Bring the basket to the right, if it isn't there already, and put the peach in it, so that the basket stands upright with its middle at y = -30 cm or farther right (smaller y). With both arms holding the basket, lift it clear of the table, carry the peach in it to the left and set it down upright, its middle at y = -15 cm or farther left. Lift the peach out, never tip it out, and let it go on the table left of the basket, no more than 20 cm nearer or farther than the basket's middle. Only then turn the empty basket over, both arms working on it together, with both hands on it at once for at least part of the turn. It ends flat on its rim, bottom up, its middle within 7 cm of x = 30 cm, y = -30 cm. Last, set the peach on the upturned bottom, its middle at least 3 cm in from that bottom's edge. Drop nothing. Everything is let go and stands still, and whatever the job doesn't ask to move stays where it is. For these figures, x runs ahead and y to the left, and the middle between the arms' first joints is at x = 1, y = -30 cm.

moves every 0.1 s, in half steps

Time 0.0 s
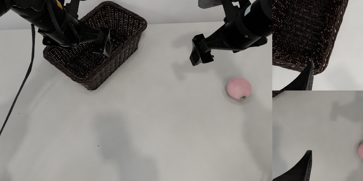C561 R538603332477595523591512540100 L468605338525593528593485467100

R475504517496514505460 L486504501495486496460
R450506534490530510460 L470506503491470495460
R433506547488540514470 L458510502487458493470
R428504554489544516490 L454512500485454491489
R428504554489544516500 L453514498485454491500
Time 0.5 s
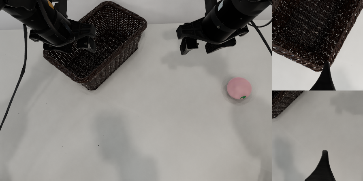C561 R528606338475595520596521517056 L462606339523593527597480488056

R427506557489546516500 L452514497485454491500
R427506557488546514500 L453512498485454491500
R428508554488546514500 L453510498487454493500
R428510551487544513500 L453512498488454491500
R428512548485544514500 L453516498488454491500
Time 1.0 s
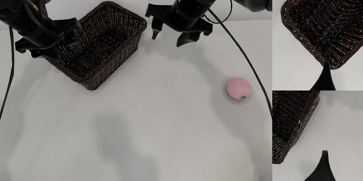C561 R513609350473594520594531483056 L453609340519595526594475522056

R430514547485544514500 L454518500488454491500
R432514546484544512500 L457516503488454491500
R432518543484544512500 L460520504489454493500
R435520540484542512500 L460526504489454493500
R457514526489528509500 L473522501492468496500
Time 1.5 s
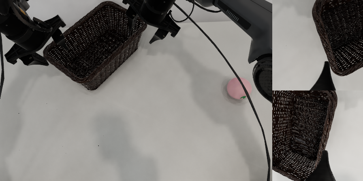C561 R499615359470594518581535452056 L445612341516596524581473552056

R468520520492522506500 L478520504494472495500
R472524517494518505500 L482518506496476495500
R472526517494518505500 L482520506496476495500
R474524512494514505500 L486518505496478495500
R483512508498508504500 L492512503498484497500
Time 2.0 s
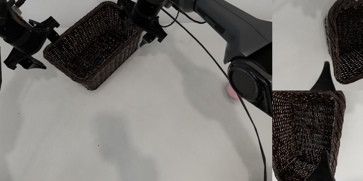C561 R494621362470594517573534441056 L441615342515596523572473563056

R491500502 L495516504499486498500
R493490501 L496520505499488498500
R493490501 L498522507499488498500
R493490501 L498522507497488500500
R493490501 L499520506497488500500
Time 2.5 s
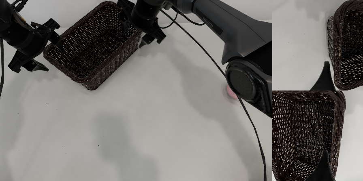C561 R493622362470594517572533439056 L441619343515596523566473570056

R494490502 L498520504499488498500
R497492502 L498518504499490498500
R497492502 L498512504499494498500
R498492501 L498508501
R498494501
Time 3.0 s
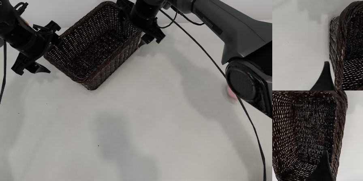C561 R493622362470594517572534440056 L441621343514596523563474573056

R500496500
hold
hold
hold
hold
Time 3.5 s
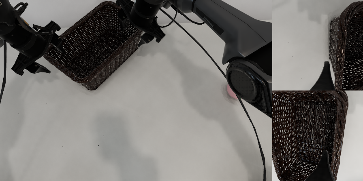C561 R493621362470594518572535440056 L441622343514596523563474573056

hold
hold
R488528507 L501528504500498500500
R477552513499496498500 L502554509500496500500
R474560512 L503558510
R477560510 L506550511
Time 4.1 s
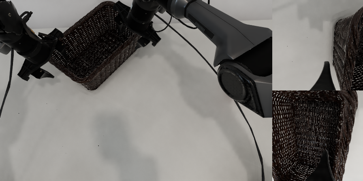C561 R490628364470594517573534440056 L440629344513597523561474575056

R483550511 L507538512
R486538511 L507532512
R489534509 L507528509
R492524506501498502460 L508518504502500499460
R495516504500498500460 L507508502502500499460
